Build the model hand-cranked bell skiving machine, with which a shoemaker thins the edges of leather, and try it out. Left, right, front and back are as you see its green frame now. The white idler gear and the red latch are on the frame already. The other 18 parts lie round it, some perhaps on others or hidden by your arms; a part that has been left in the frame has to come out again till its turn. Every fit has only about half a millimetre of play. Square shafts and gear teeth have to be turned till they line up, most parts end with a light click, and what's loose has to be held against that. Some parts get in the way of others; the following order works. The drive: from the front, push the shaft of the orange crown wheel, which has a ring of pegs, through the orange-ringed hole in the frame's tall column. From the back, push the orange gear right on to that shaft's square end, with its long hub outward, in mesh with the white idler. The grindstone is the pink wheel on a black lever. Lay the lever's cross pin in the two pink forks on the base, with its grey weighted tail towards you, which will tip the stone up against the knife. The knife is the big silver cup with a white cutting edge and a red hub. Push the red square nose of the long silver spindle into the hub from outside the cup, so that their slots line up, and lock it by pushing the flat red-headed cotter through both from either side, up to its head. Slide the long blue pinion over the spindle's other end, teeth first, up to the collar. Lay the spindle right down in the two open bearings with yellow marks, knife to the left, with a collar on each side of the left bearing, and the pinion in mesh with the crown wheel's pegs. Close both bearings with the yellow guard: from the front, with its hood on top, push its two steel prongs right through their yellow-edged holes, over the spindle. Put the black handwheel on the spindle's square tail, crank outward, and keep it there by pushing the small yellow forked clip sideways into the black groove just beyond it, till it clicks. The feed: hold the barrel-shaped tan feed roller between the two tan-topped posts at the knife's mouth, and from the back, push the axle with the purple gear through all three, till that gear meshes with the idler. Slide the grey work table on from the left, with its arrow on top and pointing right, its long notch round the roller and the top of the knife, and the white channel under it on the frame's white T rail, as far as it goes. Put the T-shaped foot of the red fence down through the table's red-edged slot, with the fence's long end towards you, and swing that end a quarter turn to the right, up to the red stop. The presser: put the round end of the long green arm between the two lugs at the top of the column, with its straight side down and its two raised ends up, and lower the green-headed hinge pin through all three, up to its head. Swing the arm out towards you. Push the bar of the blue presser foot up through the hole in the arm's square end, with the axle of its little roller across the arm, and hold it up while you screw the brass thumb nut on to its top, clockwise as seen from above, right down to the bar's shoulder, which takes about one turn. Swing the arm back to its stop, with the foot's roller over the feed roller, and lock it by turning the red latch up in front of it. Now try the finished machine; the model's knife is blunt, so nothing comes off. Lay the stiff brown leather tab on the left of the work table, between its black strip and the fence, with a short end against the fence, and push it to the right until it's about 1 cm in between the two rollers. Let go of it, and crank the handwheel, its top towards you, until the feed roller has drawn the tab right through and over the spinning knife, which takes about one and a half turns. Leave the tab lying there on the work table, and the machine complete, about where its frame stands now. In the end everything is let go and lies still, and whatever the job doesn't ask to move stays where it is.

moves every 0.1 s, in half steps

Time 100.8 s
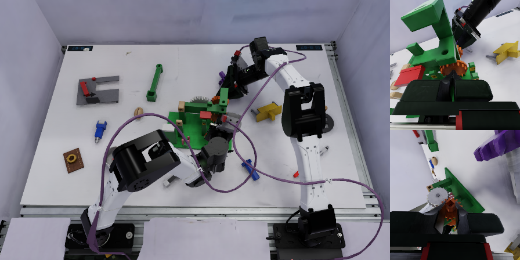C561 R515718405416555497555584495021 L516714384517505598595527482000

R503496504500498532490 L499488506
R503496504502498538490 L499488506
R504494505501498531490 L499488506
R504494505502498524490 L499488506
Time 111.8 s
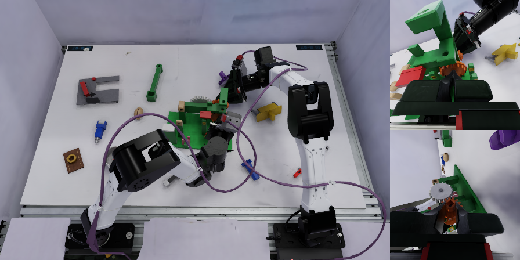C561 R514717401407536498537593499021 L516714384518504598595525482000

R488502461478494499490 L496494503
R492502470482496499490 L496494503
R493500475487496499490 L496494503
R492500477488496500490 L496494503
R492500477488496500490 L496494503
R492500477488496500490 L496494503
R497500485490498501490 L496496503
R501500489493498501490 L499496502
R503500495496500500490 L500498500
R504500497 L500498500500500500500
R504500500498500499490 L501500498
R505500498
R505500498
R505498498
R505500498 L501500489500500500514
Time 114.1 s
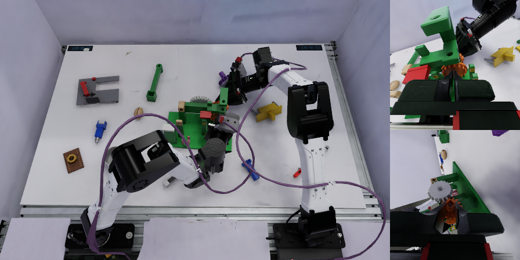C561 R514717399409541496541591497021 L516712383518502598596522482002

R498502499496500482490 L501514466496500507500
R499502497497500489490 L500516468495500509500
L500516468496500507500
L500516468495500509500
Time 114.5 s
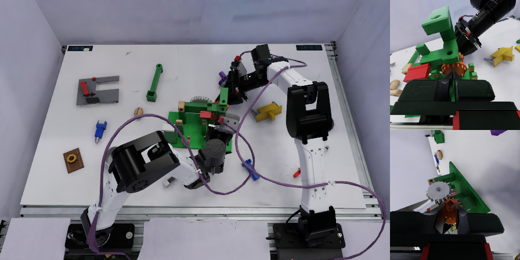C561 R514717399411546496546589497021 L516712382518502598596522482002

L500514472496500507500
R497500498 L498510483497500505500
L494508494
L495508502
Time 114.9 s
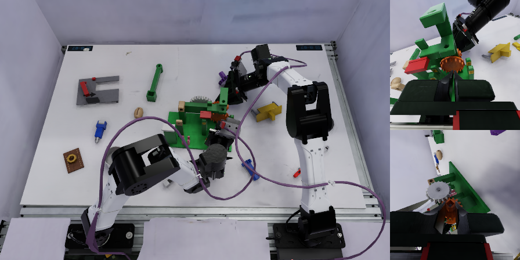C561 R514717399412547496547588497021 L516713379518503598595524482002

L496508503
L498504503
hold
hold
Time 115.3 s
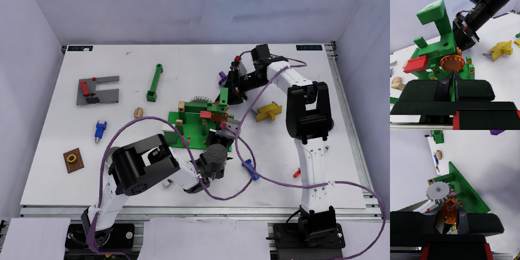C561 R514717399412547496547588497021 L516713379518504598595525482002

hold
hold
R498500499499500502522
R498500499499500502522
R498500499499500502521
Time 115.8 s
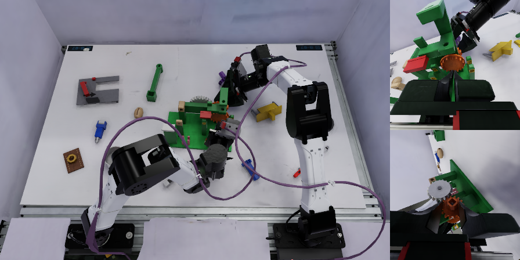C561 R514716398411545494546589494041 L516713379518504598595525482002

R499508506
R507512508
R512512511504504497500
R515514513
R517514514
R517514514
R515514511
R513514510
R513516510
R516512512
R520508513
R531494518 L501500498
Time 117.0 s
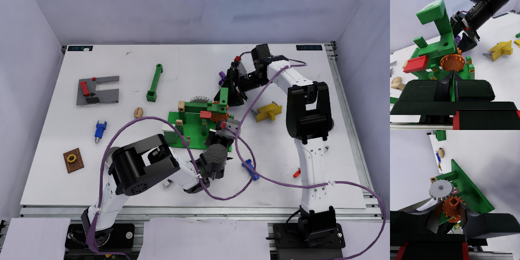C561 R514715398411545494545589493042 L516713379518504598595525482002

R545484523505502496500
R551484524506500494500 L496494470499502502500
R551480524506500497500 L493490443497504505500
R539488517506500497500 L478480437489516512506
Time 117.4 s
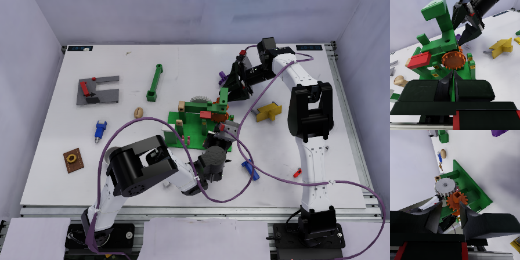C561 R519709401411545495546589494042 L515713375519505598594526480002

R527504508 L474470440482524515506
R516524500 L457478458474530522513
R513528501 L453494469467534525511
R513528505 L443530466460536530517
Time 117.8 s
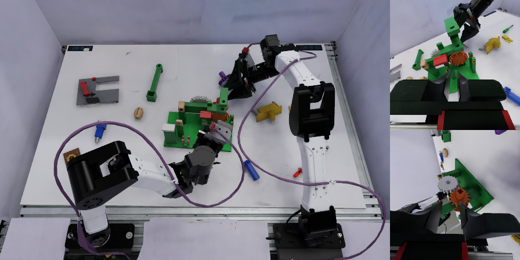C561 R520708401411545494546589494042 L508702368531513594591527467016

R512530507505500496500 L436560459454536536510
R512528507 L433578444450536536516
R511524509 L433584435447534532510
R509518508 L447576443456528526507
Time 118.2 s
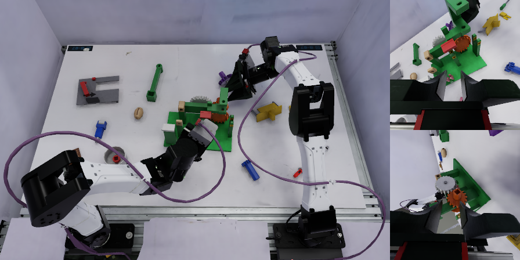C561 R521710401411545494546589495042 L498705363541533585582528450033

R506512506 L447576438455524523510
R503508504 L446578433456522521510
R501506503 L443574434457520519508
R500504500 L439568429456518517506
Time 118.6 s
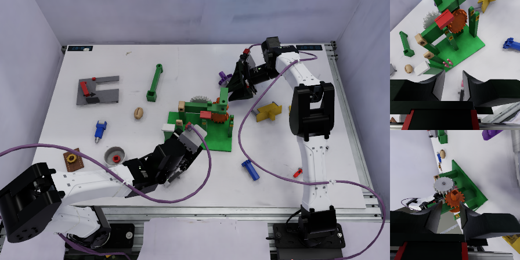C561 R521711402411546495546589496042 L490711355546549575575524439043

L438566426456516517505
L438568422454514516500
L436572418454514516500
R499496497 L439568420455512514500
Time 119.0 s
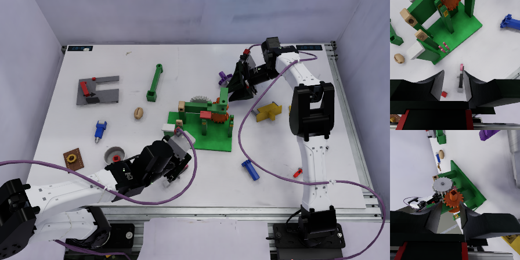C561 R522712402412547495547588496042 L482716346548561563571515432047

R498496499 L446564424458510513500
R498496499 L453556432464508512500
R498494499 L466548446471508511500
R498494499 L468544455474506510500
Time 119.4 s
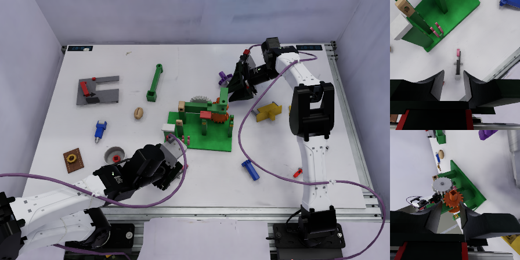C561 R522712402412547495547588495042 L476720339548569554569508428047

R498494499 L474540460476506510500
R498494499 L477536464479504509500
R498494499 L478534465480504507500
R498496499 L479532468482504508500
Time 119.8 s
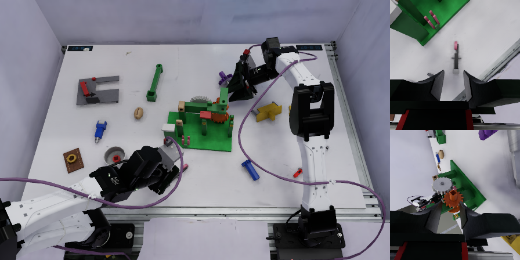C561 R522712402412547495547588495042 L474722335548573549568504427047

R498494499 L480530470483502506500
R498496499 L482530471483502506500
R500496500 L481528473483502506500
R500496500 L485526478484502507500
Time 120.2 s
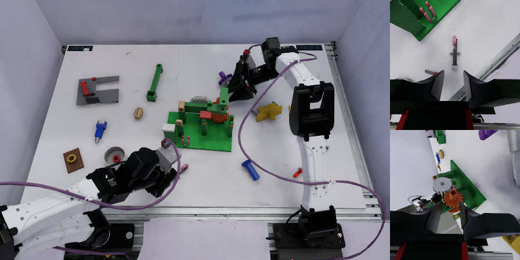C561 R522712402412547495547588495042 L472723333548574546568501427047

R500496500 L487524481487502507500
R498496499 L490522485489502508500
R498496499 L492520486492502507500
R500496500 L492520489492502507500
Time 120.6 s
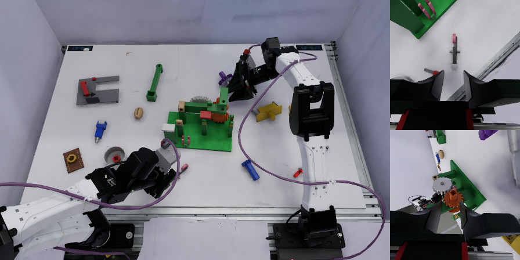C561 R522712402412547495547588495042 L471723332548575545568501426047

R500496500 L494520490493502505500
R500496500 L494518490493502505500
R500496500 L495516493493502505500
L497508496
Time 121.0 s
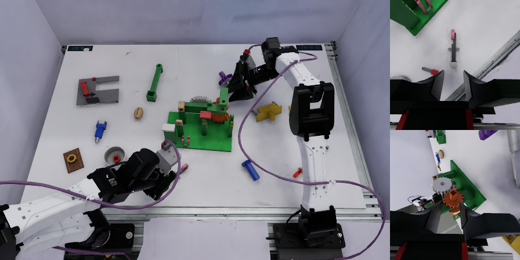C561 R522712402412547495547588495042 L471726331547578542567500426047

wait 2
L503496504
L501496503
L501496503
L501496503
L501496503
L502496501
L503496502
L502496501
L502496501
L503496502
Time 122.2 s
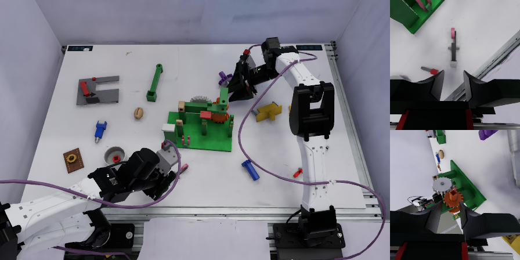C561 R522712402412547495547588495042 L470726330546579541567499426047

L502496501
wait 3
L497508501501500503500
L494518499500502504500
L494518499
L494520499
L494518499
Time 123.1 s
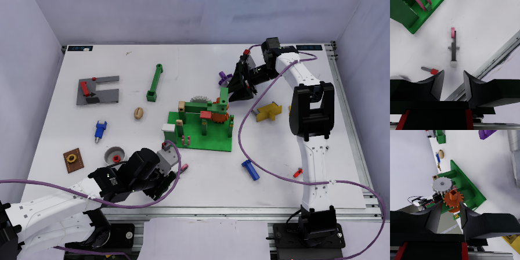C561 R522712402412547495547588495042 L470726330546579541567499426047

L494518499
L494516499
L494516499
L501522503
L507528508502500501500
L510532510503500499500
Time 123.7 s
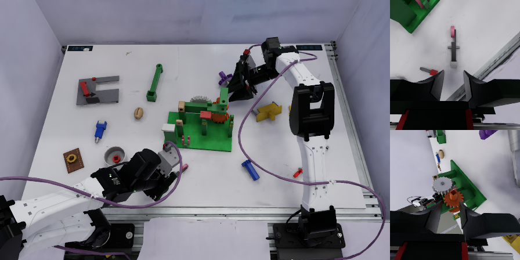C561 R522712402412547495547588495042 L470729330545580540567500425047

L513528514
L515520515506498494500
L515516515506498494500
L511516513505498496500
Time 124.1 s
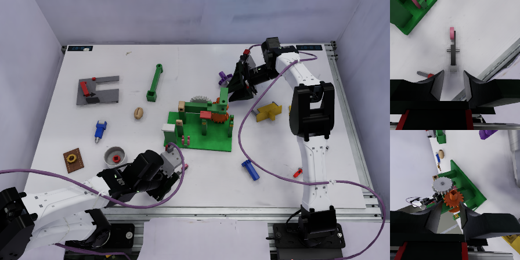C561 R522712402412547495547588495042 L472732332546579541567500425047

L509518512
L509520509
L503516506
L502510505
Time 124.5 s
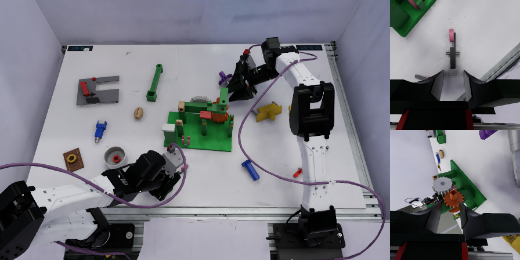C561 R522712402412547495547588495042 L473734333546579541567500425047

L500504504
L498506503
L497506501
L497508501
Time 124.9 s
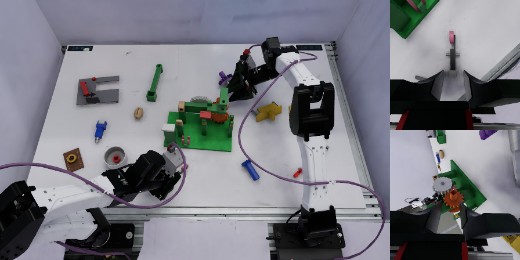C561 R522712402412547495547588495042 L474734333547578542567500425047

L496506500
L497504501500500500460
L497502501500500500460
L499500502500500500463
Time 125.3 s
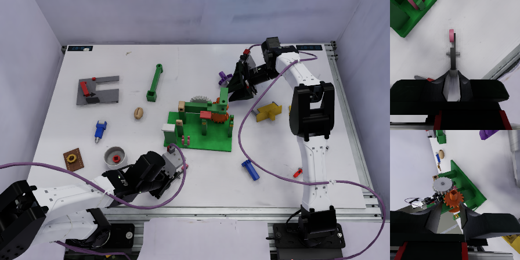C561 R522712402412547495547588495042 L473735333547578542567500425018

L499500502500500500483
L499500502500500500483
L499500502500500500483
hold
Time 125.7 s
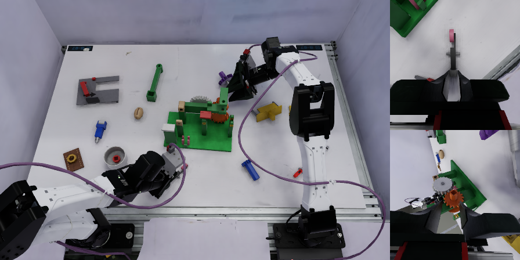C561 R522712402412547495547588495042 L473735333547578542567500426018

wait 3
R505484507506500501500 L501492498
R510468515511500501500 L501482498
R520442522520500502500 L503470502500496500490
R529426526527498501500 L505458507500492500490
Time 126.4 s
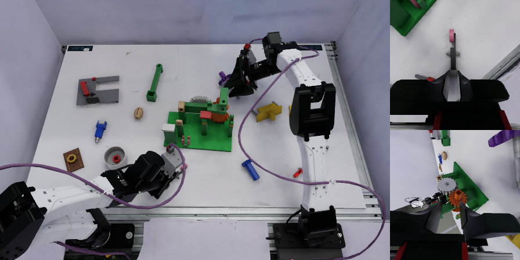C561 R522706404412547498547588500042 L472735333546578542567500426018

R537426523527498501500 L511448513500490500490
R543422513533496502500 L520444525501478498490
R543424501536494502500 L524446534500466500490
R533448494529492502500 L520460530500466500490
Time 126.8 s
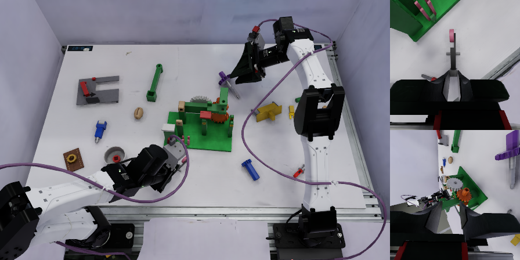C561 R527694407411546505546587515042 L475728337543578546572500431018

R526448487535488503500 L523464536499460502490
R520450481542484503500 L525464541502452501490
R517460470546482503500 L532456553505446498490
R517466461548480504500 L540452559510442494490
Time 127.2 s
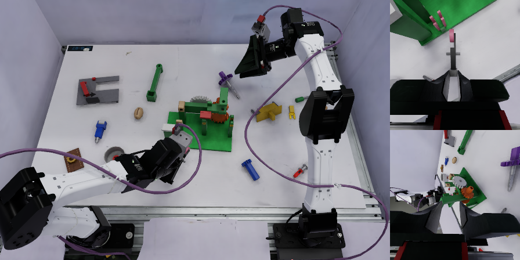C561 R529684404410544507544583534042 L480725343533579553584502445018

R512480458550478505500 L535454563514440492490
R507492463554476505500 L532458566516438493490
R503508458556476506500 L525464574518440492490
R501516453559476505500 L519468580521440491490
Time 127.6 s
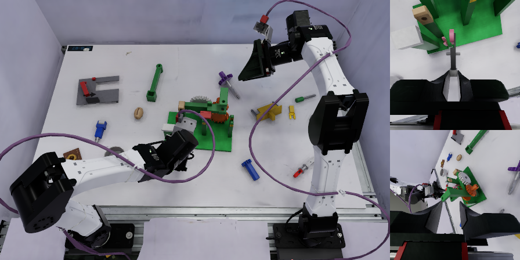C561 R530680395409541507538575554042 L485722352520575563595502468018

R498522446561476506500 L509482569519450490490
R496524445562476507500 L505492560519458490490
R493532443562474507500 L504496541517472491490
R492542441562474507500 L505494532514480492490
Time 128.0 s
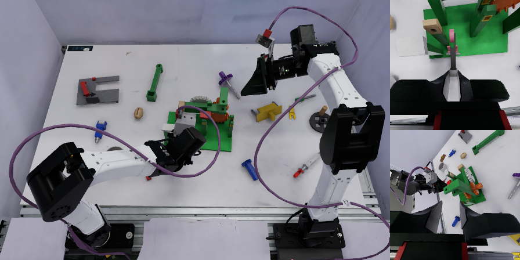C561 R531680383407537508530560574042 L486724358511572569598503482018

R489552439561476506500 L504486525512486491490
R484558434561476506500 L503484520510488494490
R485546457548480504500 L498486515509488496490
R480550461548482504500 L496488511506490497490
